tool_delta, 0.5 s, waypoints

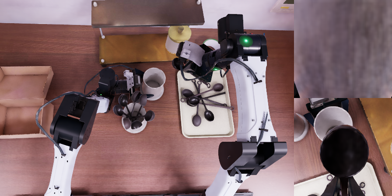R 167 633 296, -48 86 17, 28 -3 96, 12. L 56 815 302, 99 6 9, 9 0 -100, 84. Camera 864, 5 96 29, 100 -5 0

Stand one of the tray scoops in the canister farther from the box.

R590464490513575483488 L500500500500500500486
